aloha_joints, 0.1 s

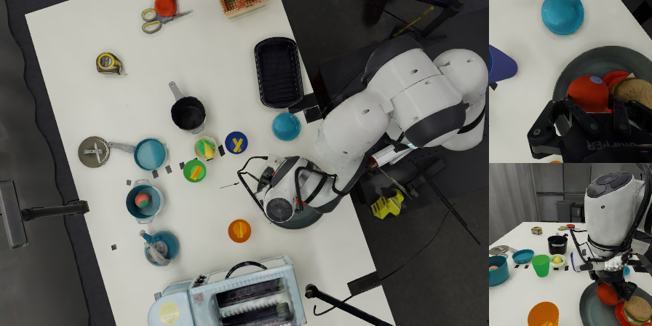R joints -16 28 24 -132 -35 140 -13, 449 50 46, -19 -21 -96, -77 64 1, 65. Camera 586 53 1369, -3 -8 -100, -95 32 0
[-0.282, 0.482, 0.421, -2.295, -0.603, 2.443, -0.230, 0.73]

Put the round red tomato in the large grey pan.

[-0.259, 0.507, 0.405, -2.256, -0.611, 2.438, -0.219, 0.28]
